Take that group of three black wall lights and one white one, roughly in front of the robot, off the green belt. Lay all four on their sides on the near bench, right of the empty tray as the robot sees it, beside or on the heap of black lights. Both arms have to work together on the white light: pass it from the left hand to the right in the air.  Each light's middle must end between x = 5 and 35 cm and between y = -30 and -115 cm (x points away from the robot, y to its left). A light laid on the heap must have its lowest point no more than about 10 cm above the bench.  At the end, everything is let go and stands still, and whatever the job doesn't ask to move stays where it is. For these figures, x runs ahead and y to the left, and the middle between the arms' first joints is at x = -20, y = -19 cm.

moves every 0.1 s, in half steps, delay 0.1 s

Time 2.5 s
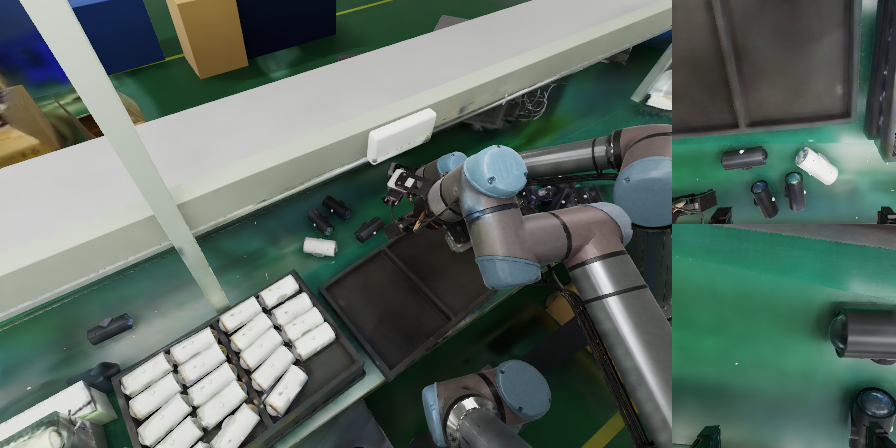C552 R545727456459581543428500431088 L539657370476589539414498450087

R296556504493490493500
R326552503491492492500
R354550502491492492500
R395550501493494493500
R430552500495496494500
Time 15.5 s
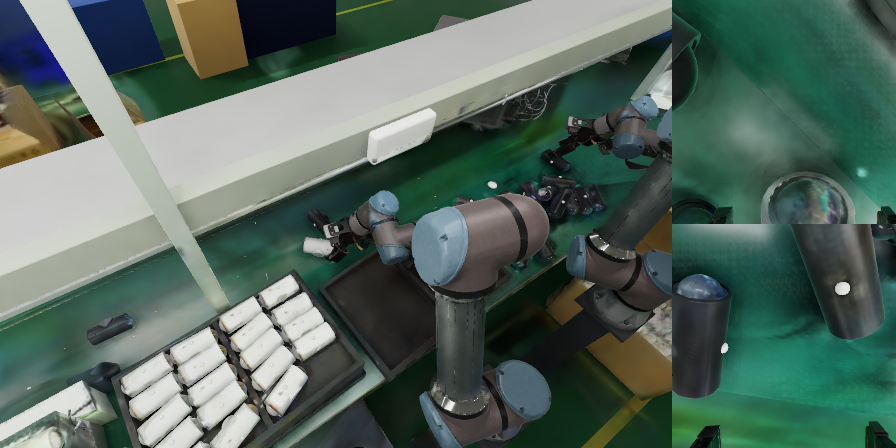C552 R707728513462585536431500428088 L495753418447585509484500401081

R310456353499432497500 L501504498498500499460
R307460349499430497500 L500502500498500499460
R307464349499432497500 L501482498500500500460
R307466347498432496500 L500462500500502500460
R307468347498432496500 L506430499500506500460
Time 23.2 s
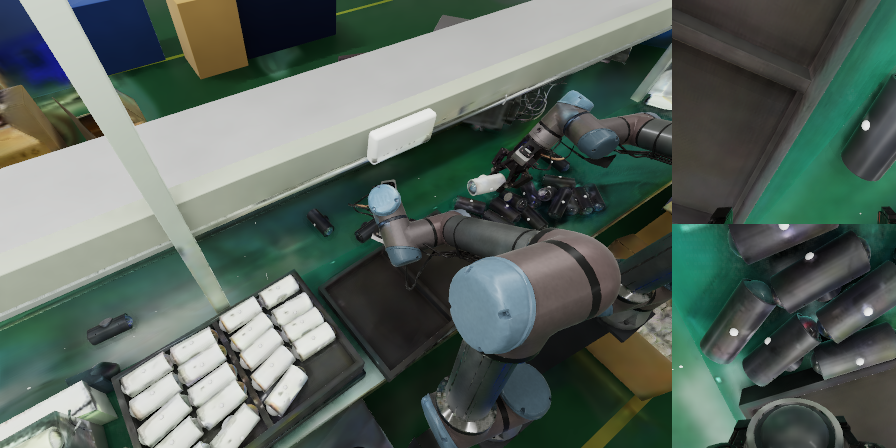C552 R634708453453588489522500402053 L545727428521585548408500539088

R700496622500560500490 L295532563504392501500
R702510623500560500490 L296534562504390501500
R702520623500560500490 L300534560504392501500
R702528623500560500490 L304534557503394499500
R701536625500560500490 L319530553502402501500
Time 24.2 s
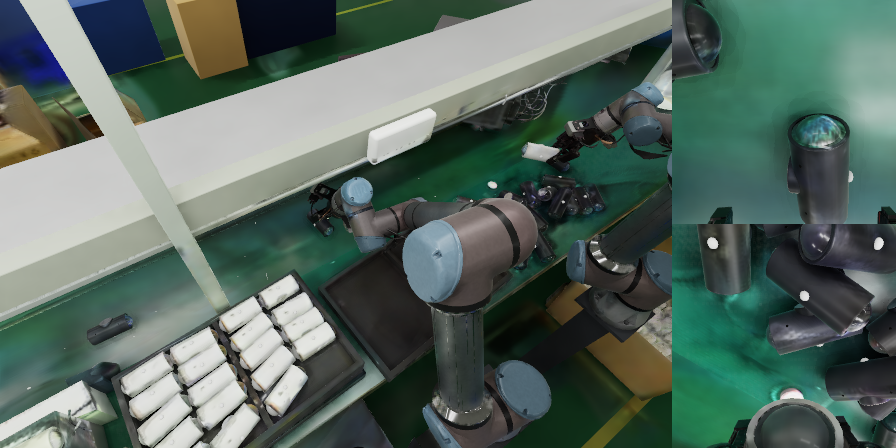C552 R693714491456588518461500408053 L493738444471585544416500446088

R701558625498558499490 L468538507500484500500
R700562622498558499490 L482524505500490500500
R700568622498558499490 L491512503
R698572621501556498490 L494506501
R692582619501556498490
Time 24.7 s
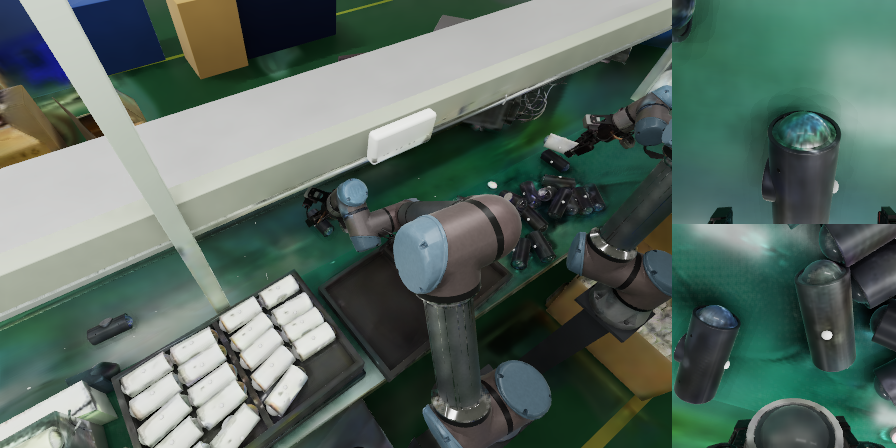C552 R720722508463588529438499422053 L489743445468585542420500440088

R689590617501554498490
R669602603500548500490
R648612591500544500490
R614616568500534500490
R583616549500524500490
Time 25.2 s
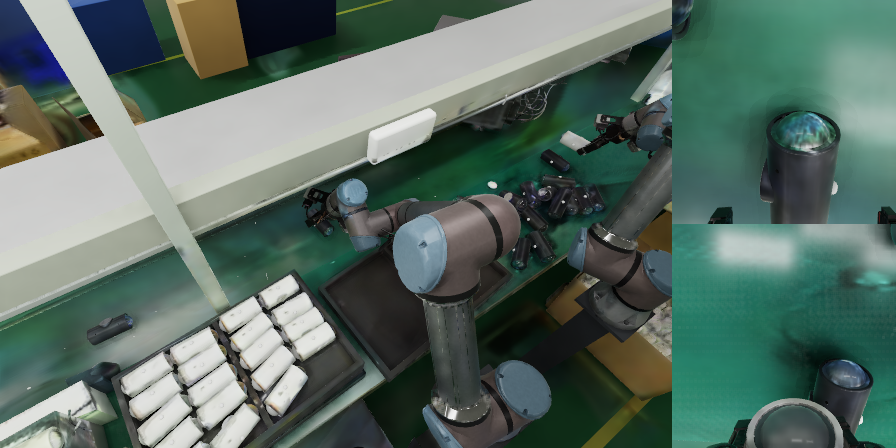C552 R748738525473588538418500442053 L489743445468585542420500440088

R553600532500516500490
R533584520500510500490
R518562510
R511544505
R506528502500502500523
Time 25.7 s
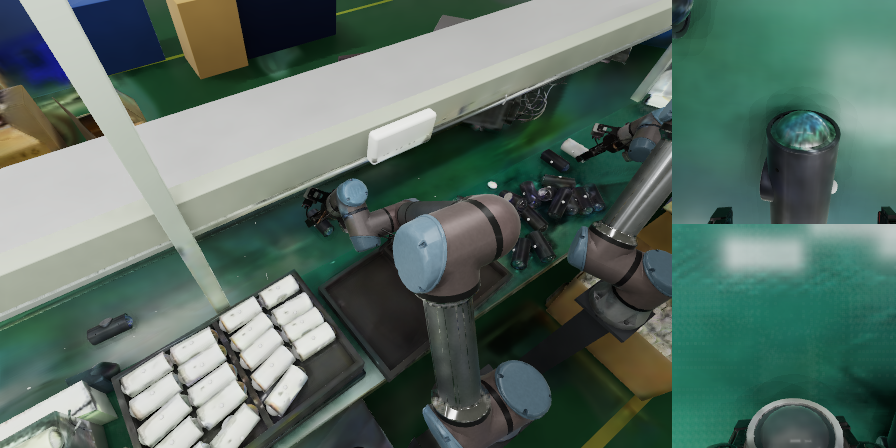C552 R754750529475588540415500448053 L489743445468585542420500440088

R503518499500500500523
R501512498500500500523
R501508498500500500523
R501506498500500500523
R501504498500500500509
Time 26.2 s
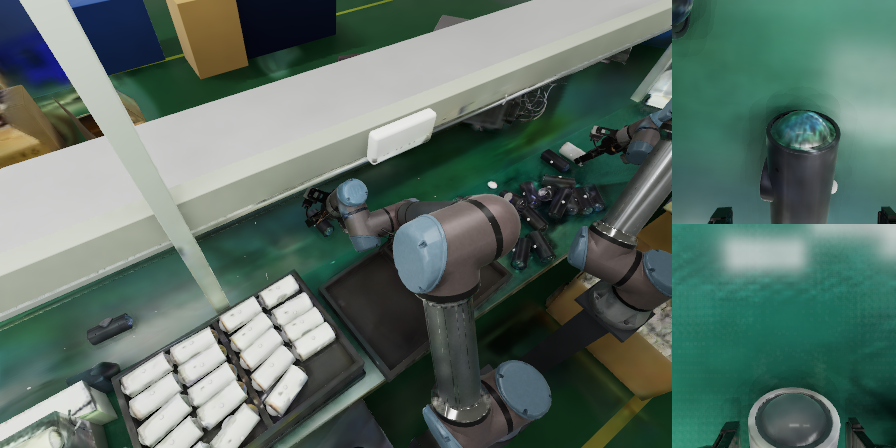C552 R755752529476588540415500448071 L489743445468585542420500440088

hold
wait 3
R497480501 L497516505
R496460499 L493532510
R480430494502496501500 L493554510
R467404492502492501500 L492570512
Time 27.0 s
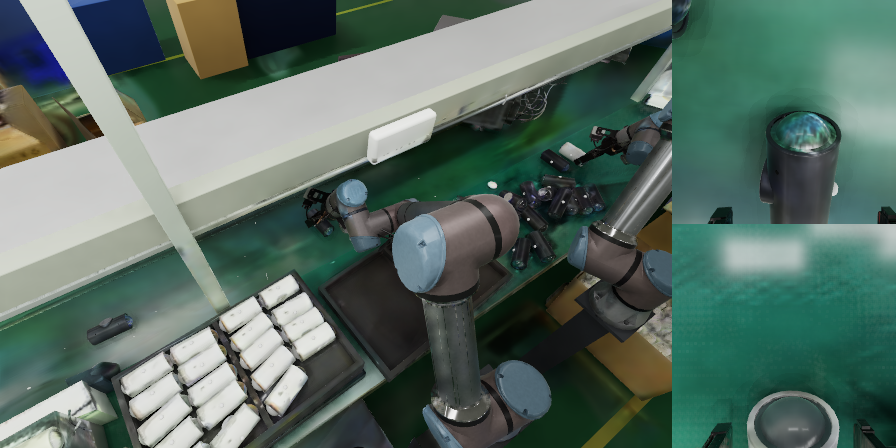C552 R754752529475588540415500448076 L489744445468585542420500440088

R433394481505486503512 L494566508
R405390472507480505512 L497556505
R365402456508470506512 L498540503
R332414444512464508512 L499526502
R309428435512458508507 L499516502500500500486
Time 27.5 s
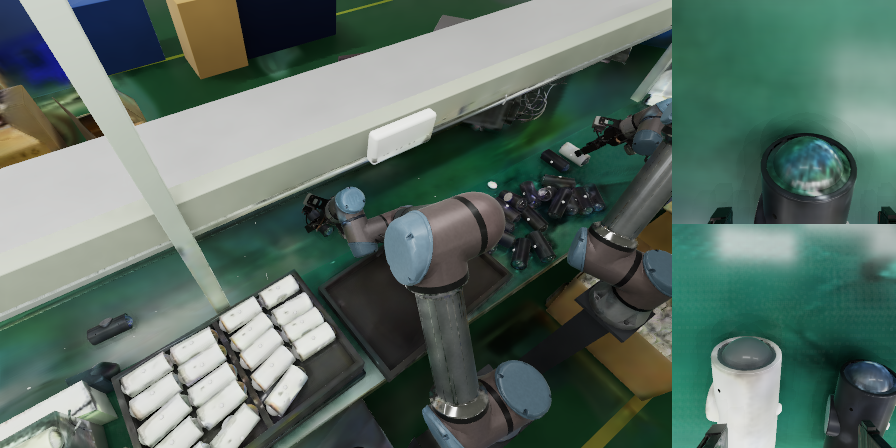C552 R744737526471587540419500441084 L488753446468585542420500440088

R294440430512454511500 L499510502500500500486
R284452426512454511500 L500508500500500500460
R279458422511452512500 L500504500500500500460
R278466421511452512500 L500502500500500500460
R277468418510452514500 L500502500500500500460
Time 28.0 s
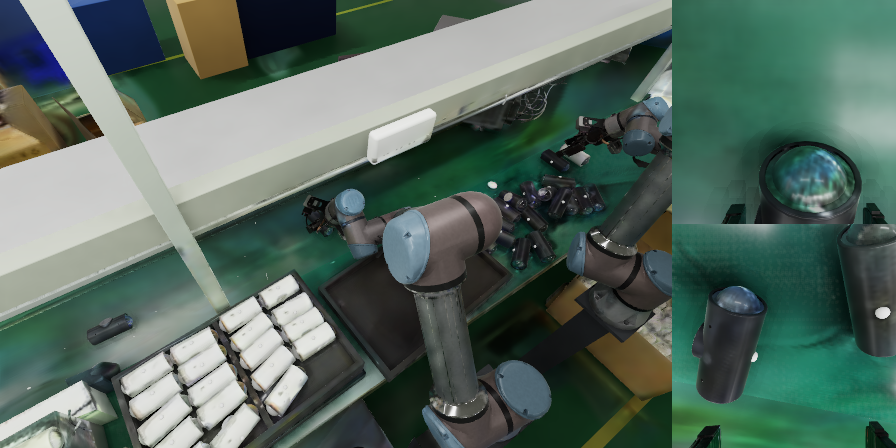C552 R710728514456582536437500422088 L488754446468585542420500440059

R276472417508452513500 L500482500500502500460
R277476416508452513500 L500464500500502500460
R277478416505450513500 L501432498500502500460
R277480416505450513500 L501402498502504501460
R276484413504450512500 L502390494503510502490
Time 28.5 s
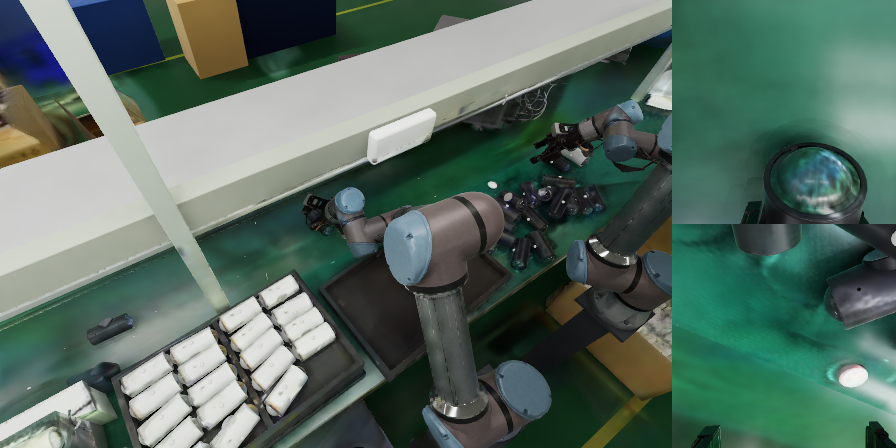C552 R677725502442577526458500409088 L488750446468585542420500440054

R276486413504450512500 L503390488504514501490
R277488411502452511500 L504410481504526501490
R277492411502452511500 L504430473504534501490
R278496410500452510500 L505458467504548501490
R280498411502452508500 L505476465503558502490
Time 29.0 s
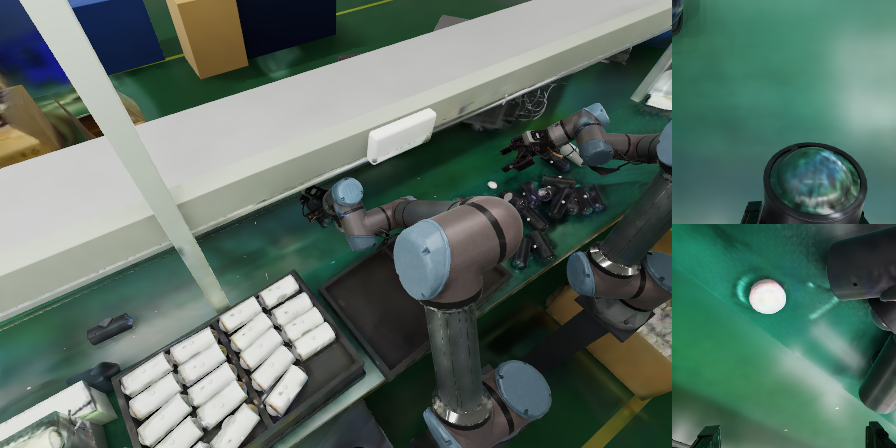C552 R643723489433573511483499401088 L488737444473584547413501450054

R281502409500450507500 L504490459502572501490
R281506409499450504500 L502498458500584500490
R282510405499450502500 L502502458497588501490
R283514403500452500500 L501504460497588501490
R284520401499452497500 L501506462497580501490
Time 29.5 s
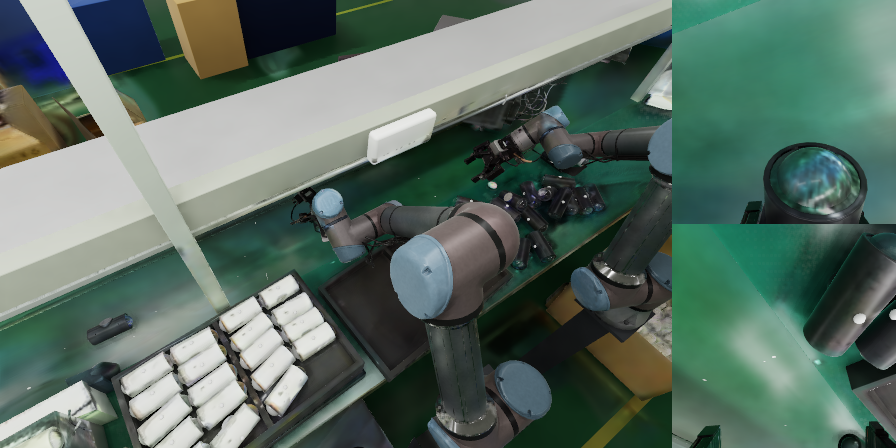C552 R614724477430572495506499400088 L489737438491584553401500484054

R285522400501452496500 L501506467498570499490
R289526397503452492500 L501504474500556500490
R289530395504452491500 L500504478500544500490
R291532391506452487500 L500502486500528500490
R292534390507452486500 L500500490500516500490
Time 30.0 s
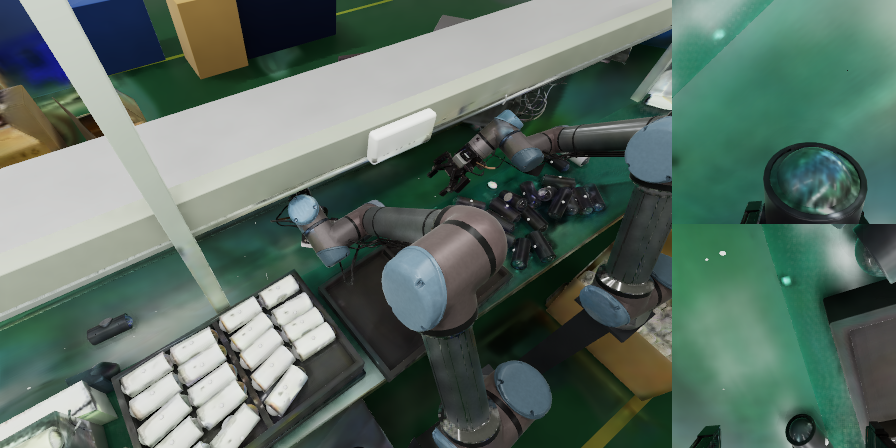C552 R579728461437574477533499406088 L489738434511585552402500520054

R295536389510452482500 L501498496500508500490
R296538388511452481500
R309540394512454482500
R322542398512456482500
R348548414512462486500
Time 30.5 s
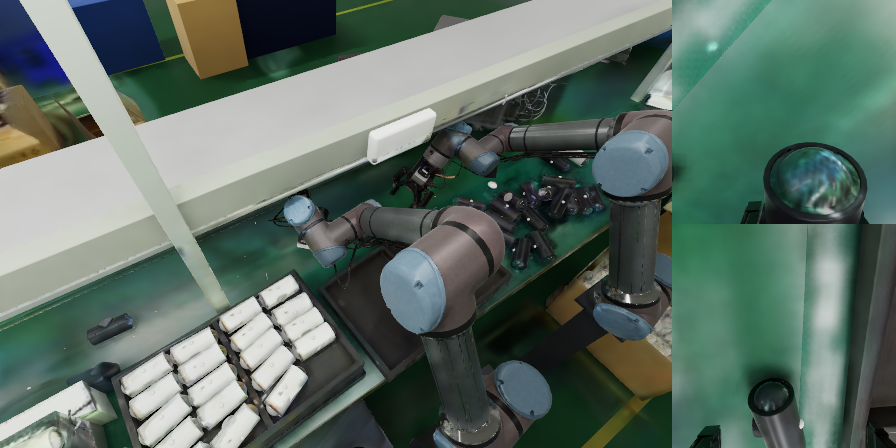C552 R552733447449580468553499415088 L489738433512585552403500523054

R372550425511468488500
R405552445508478491500
R435550461507484493500
R459538475503490495500
R477526487502494497500
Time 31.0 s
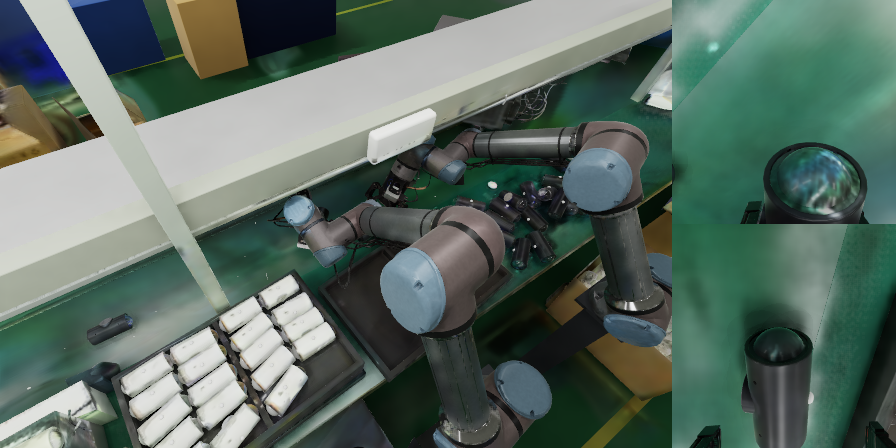C552 R533741436460585465566500425088 L489738433513585551403500523054

R488514492
R493506495
R497502498
hold
hold
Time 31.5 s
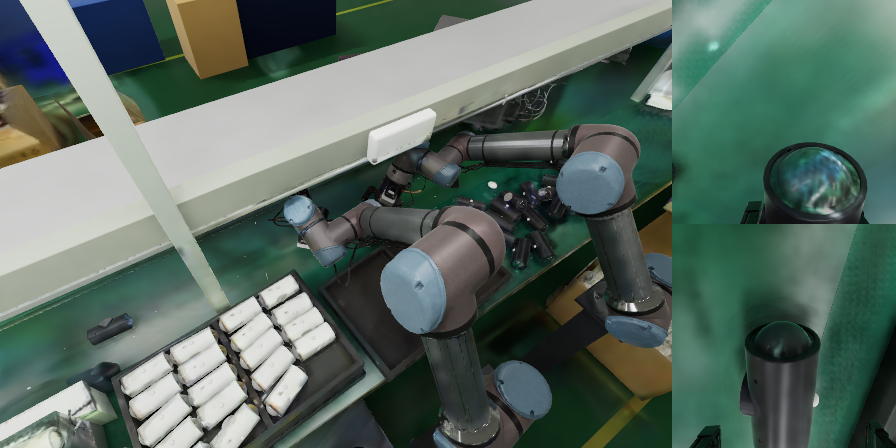C552 R532743435461585464567499426088 L489738433512585552403500523054

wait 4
R495518504
R489534505
R488554507500502500500
R487568505
R491564503
R493556503
R497540501
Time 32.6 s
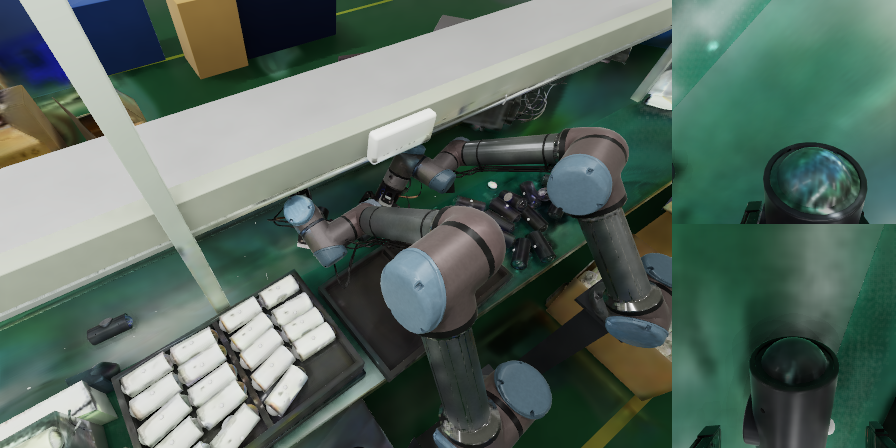C552 R530750436461585465566499425088 L489737433512585552403500523054

R500526500
R501516498500500500487
R501510498500500500487
R501508498500500500460
R501506498500500500460
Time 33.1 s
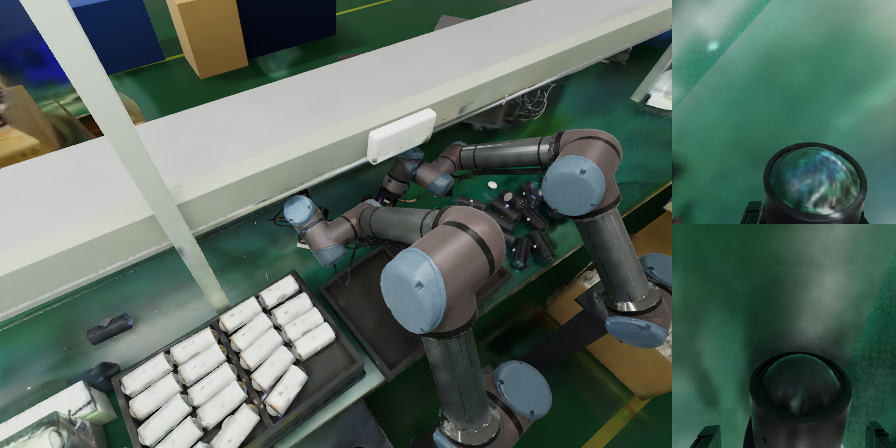C552 R530754436461585465566500425085 L489737433512585552403500523054

R500504500500500500460
R500502500500500500460
R502486501500500500460
R503472502500500500460
R505448503500500500460
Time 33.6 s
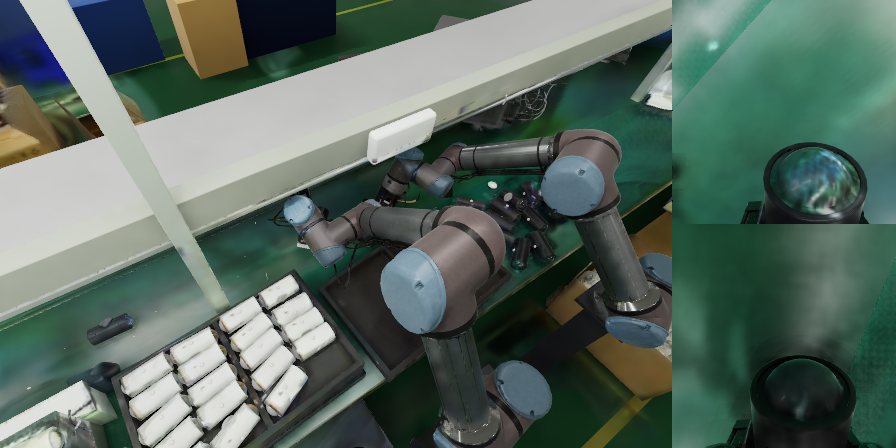C552 R530755436461585465566500425054 L489737433512585552403500523054

R505424506500500500460
R504410508
R503406509
R502416508
R503426507
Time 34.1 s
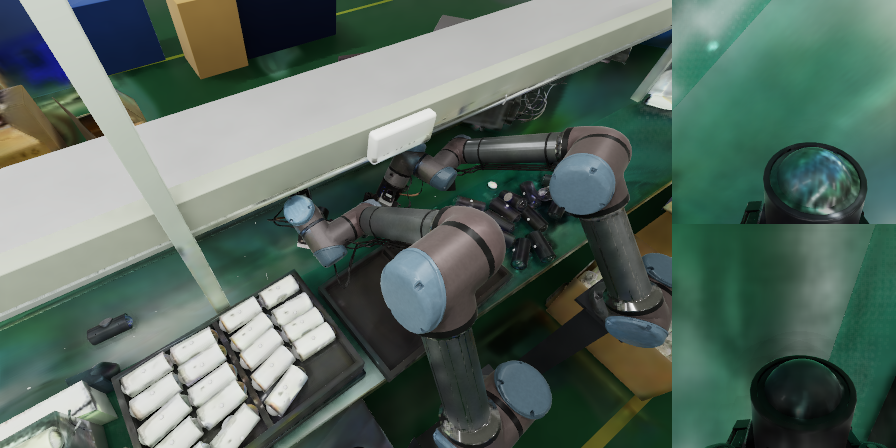C552 R531745436461585464566499425055 L489737433512585552403500523054

R501446506
R501460506
R499474504
R499480504
R498484503
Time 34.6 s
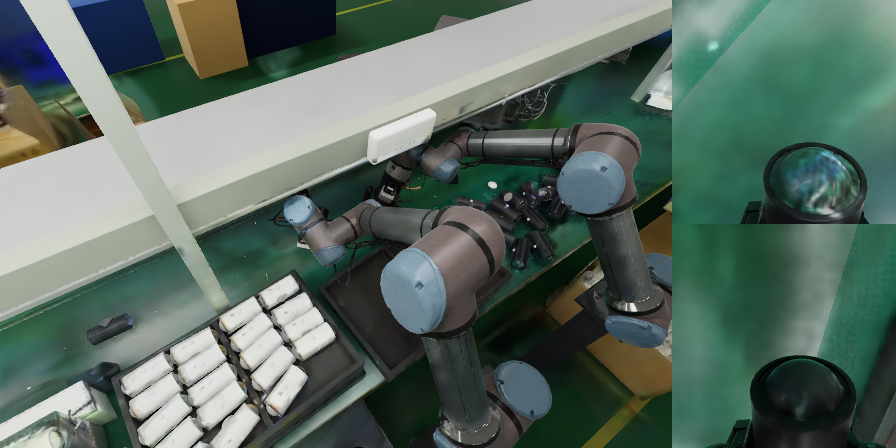C552 R531740436461585464566499425055 L489738433512585552403500523054

R498486503
R498488503
R498492503
R499496502
hold
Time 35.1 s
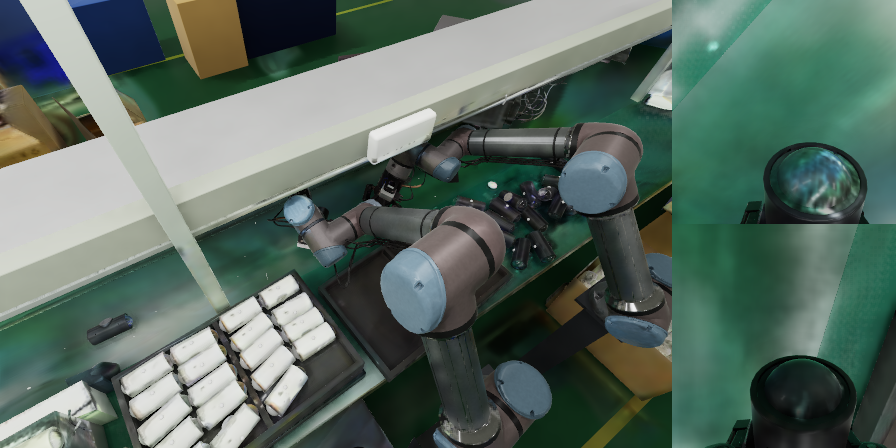C552 R531738437461585465566500425055 L489738433512585552403500523054

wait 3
R518502510500504500490
R534502521499508502490
R565500539499514502490 L519500508500502500490
R589498554497520501490 L538500516500504500490
R622498573497526501490 L569498530500508500490
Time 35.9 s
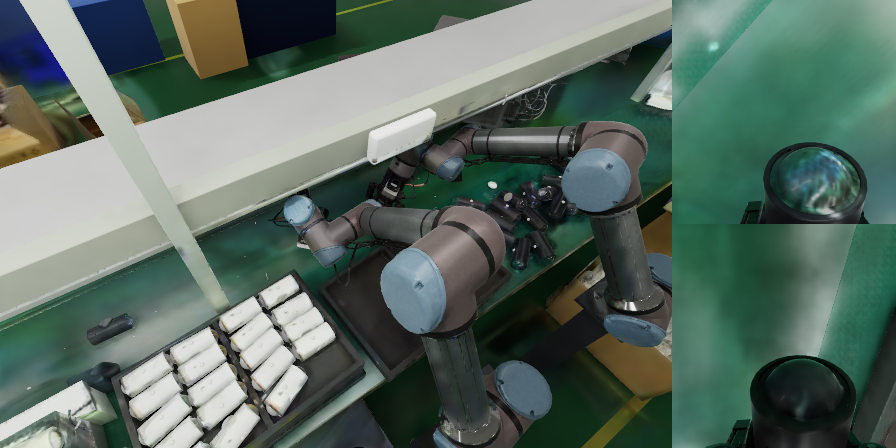C552 R534738439459585466564500423055 L489738433513585551403500523054

R646496587497530501490 L594494543502510501490
R670496599496536499490 L630490557502514501490
R686496607496538499490 L657488568502516501490
R697494612496540499490 L682488581502520501490
R705494615496542502490 L699488587502520501490
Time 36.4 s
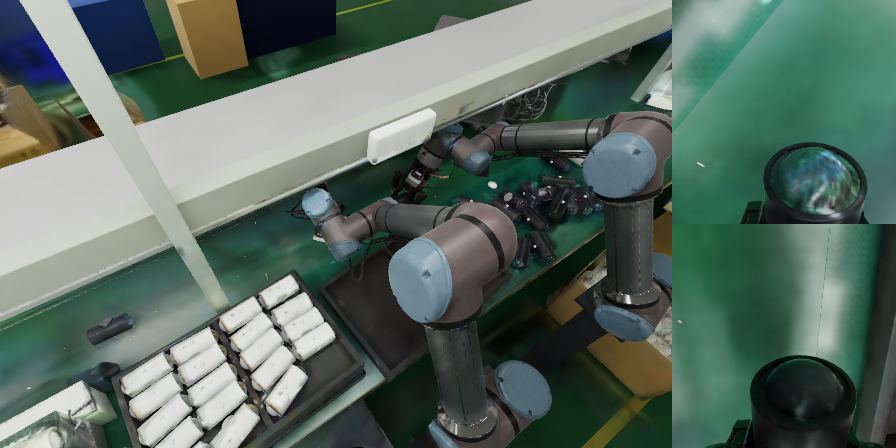C552 R556737453454584471551499414055 L505738440516585551404500529054

R706494616496542502490 L712488591503522499490
R709494616497544501490 L718488593503522499490
R710494614497544501490 L721488595504522501490
R711494613497544501490 L722488593504522501490
R712496611497544501490 L724488594504524501490
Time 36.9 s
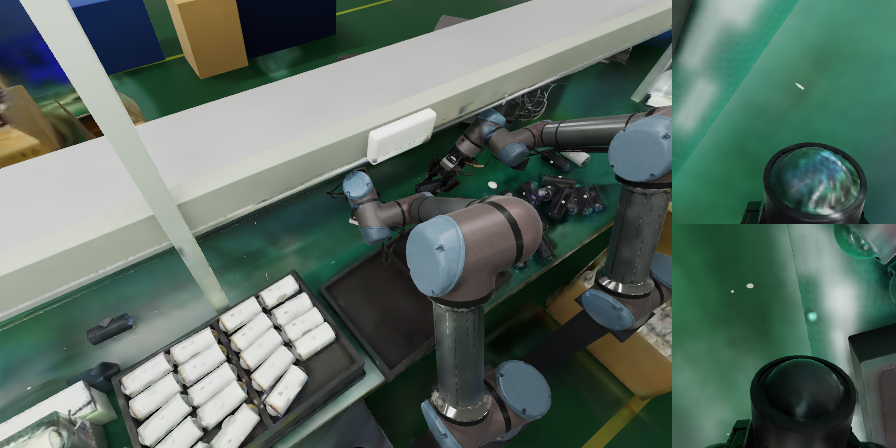C552 R590736473448583482529497404055 L539737455522584549409500541054

R714496609499544502490 L724488594504524501490
R714496605500544500490 L724488594503524499490
R715494603500544500490 L724490594503524499490
R716494602500544500490 L724492594503524499490
R718494600500544500490 L725494595503524499490
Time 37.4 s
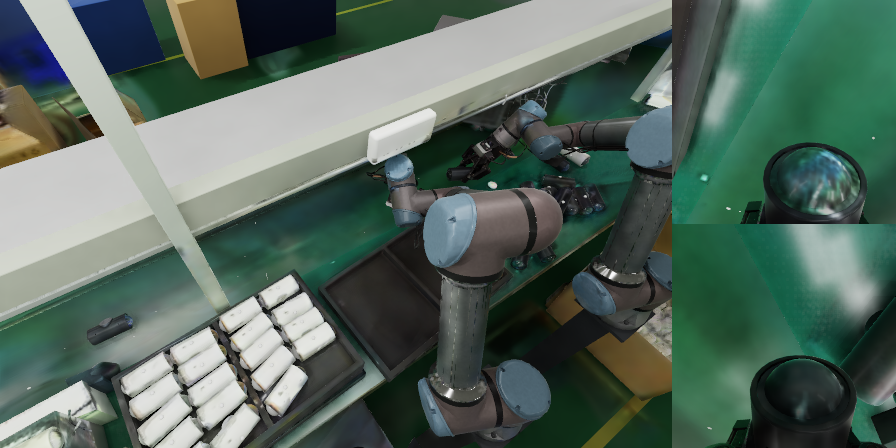C552 R622735490445583494506497400055 L573736469528584547414500552054

R720496597500544500490 L725494595503524499490
R721496595500544500490 L725494595503524499490
R723498592498544499490 L726494594503524499490
R723498592499544497490 L726494591503524499490
R724498590499544497490 L727496589503524499490
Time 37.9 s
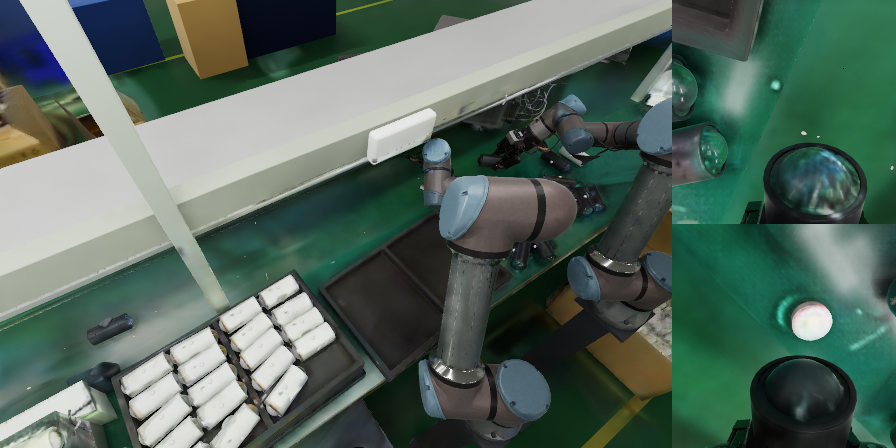C552 R652734503445583506485497401055 L603735482533583545421499561054

R725498588499544497490 L727496589503524499490
R725498588501544498490 L728496588503524499490
R727500587501546498490 L729496586503524499490
R727504587499546497490 L729496583500524500490
R727504587499546497490 L730498582500526500490
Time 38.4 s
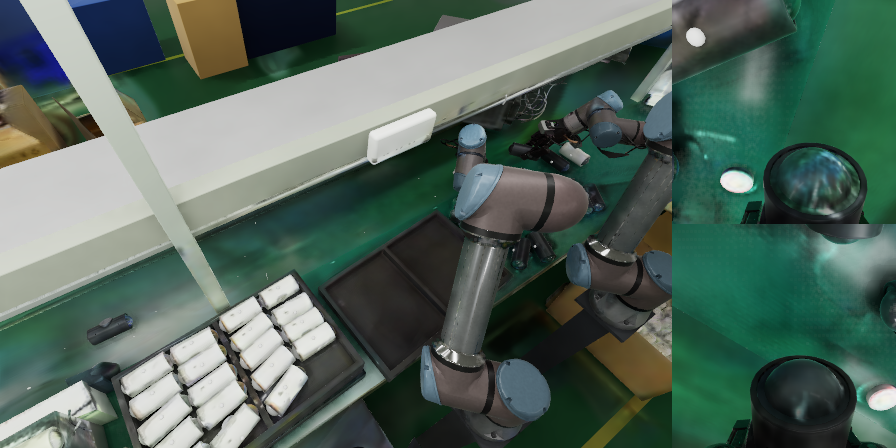C552 R685733517448584519463498407055 L636735495539582541429499570054

R729506586499546497490 L731502577497526501490
R729508586499546497490 L732506571496526502490
R728510585501548498490 L725516561496526502490
R728512585501548498490 L719524552495526504490
R729516583501548498490 L689542539495522504490
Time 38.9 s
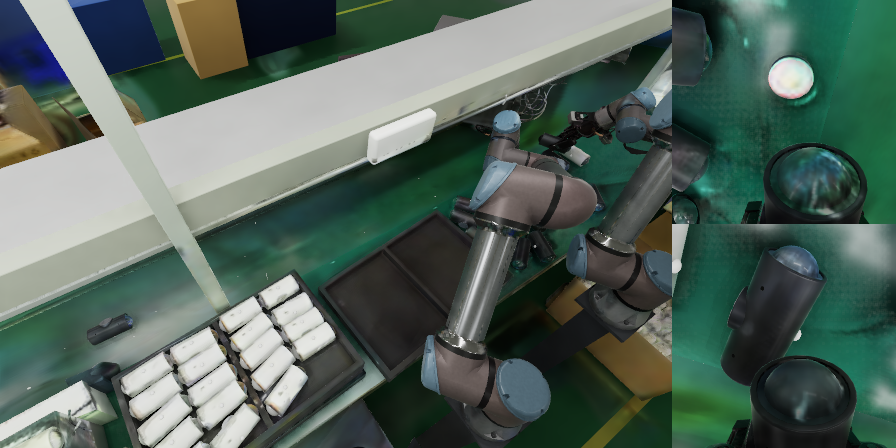C552 R719733530456584531442499419055 L670736507544583534439499579054

R729520583499548497490 L664558529497520505490
R724528580498546499490 L625576520498514503490
R719536579498546499490 L592590514499510502490
R695554570498540499490 L559584509499506502490
R673568562498536499490 L535576505
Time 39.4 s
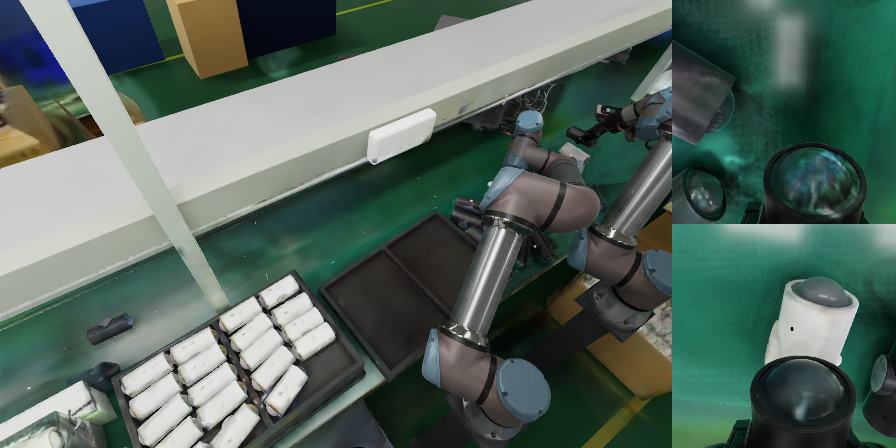C552 R753736543465584541424500435055 L693745511545585528447500585054

R633584547498528499490 L522554503
R600596534500522500490 L512538501
R565590522500514500490 L506522502500502500517
R540580513500508500490 L504512501500502500517
R522562507 L503506502500502500517
